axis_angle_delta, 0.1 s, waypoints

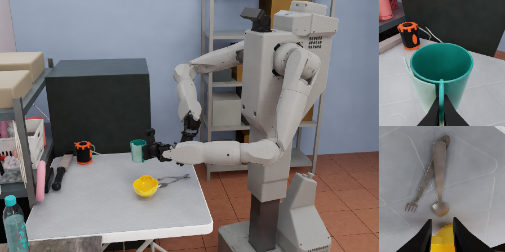R 500 -15 97, 33 10 -94, -26 97 1, 23. L 668 -57 177, 28 -92 -27, -96 -29 -1, 5. Camera 1050 1641 931, -32 -88 -34, -94 34 0

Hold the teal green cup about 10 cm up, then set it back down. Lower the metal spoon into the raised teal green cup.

right position: 2.9 0.5 -3.8; rotation: 0.90 0.11 -0.43 0.3; gripper: 2.4
left position: 0.0 0.0 -0.1; rotation: -0.45 0.41 0.79 0.7; gripper: 0.0
